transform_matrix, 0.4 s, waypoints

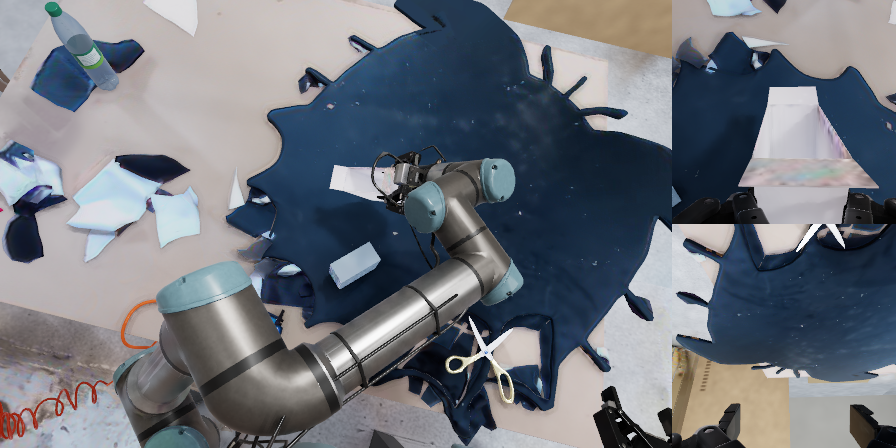R 373 -370 417, 84 -1 -54, 1 100 0, 87. L 675 105 203, 14 53 -83, 95 16 26, 57. Camera 274 149 1055, 30 4 -95, 34 -94 7
right matrix: -0.543 0.012 0.840 0.373 0.007 1.000 -0.010 -0.370 -0.840 0.001 -0.543 0.417; gripper: 0.087
left matrix: -0.271 0.952 0.140 0.675 0.831 0.158 0.534 0.105 0.486 0.261 -0.834 0.203; gripper: 0.057

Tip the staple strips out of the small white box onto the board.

left matrix: 0.045 0.961 0.274 0.689 0.353 -0.272 0.895 0.109 0.934 0.057 -0.352 0.092; gripper: 0.017
